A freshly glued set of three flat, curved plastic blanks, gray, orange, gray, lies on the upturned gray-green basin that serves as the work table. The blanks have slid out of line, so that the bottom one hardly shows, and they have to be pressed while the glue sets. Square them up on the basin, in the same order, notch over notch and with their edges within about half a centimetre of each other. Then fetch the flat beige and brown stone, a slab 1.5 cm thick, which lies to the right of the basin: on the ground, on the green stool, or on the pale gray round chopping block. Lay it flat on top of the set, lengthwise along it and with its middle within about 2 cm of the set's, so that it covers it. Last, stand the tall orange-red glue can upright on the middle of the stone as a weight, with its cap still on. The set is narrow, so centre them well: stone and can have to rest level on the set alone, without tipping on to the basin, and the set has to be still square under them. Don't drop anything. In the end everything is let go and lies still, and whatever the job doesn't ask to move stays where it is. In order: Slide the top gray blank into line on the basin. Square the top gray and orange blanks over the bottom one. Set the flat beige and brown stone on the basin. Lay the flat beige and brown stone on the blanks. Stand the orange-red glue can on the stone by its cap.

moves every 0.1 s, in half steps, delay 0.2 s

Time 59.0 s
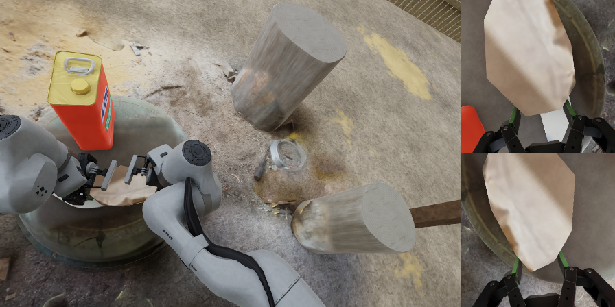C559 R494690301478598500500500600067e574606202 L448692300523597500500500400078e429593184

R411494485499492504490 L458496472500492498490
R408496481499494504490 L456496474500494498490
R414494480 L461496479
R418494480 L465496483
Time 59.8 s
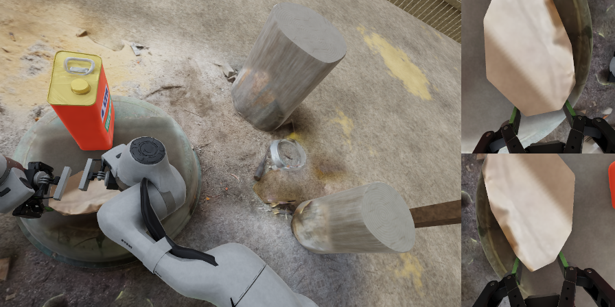C559 R471690296478598498490500600067e565613208 L425692291522597502510500400078e425595174

R467512495 L512514500
R477514497 L523514503
R477518497 L523520503
R475514498501500506490 L523516503
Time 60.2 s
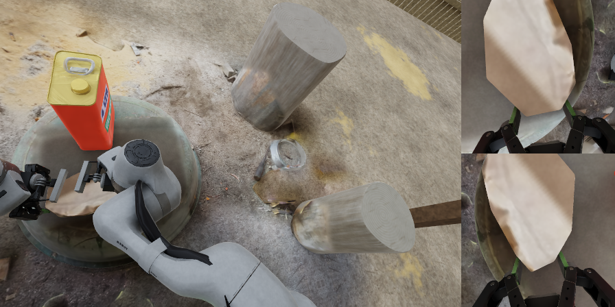C559 R469693295479598498490500600067e564614209 L422695290522597502510500400078e425595174

R477504497 L523506503
R477504497 L522506501
R477508495 L522510501
R477510497 L522514501
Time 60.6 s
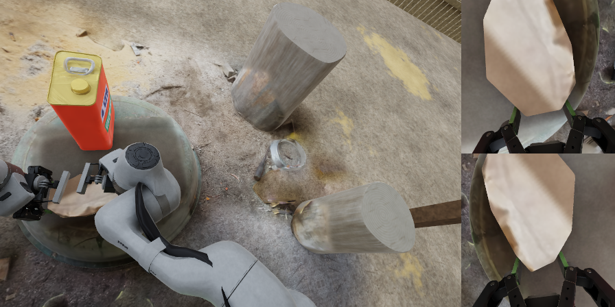C559 R469696295478598498490500600067e564615209 L422698290522598503510500400078e425594176

R475506498 L523510503
R475504498 L523506503
R475502498 L523504503
R475502498 L523504503
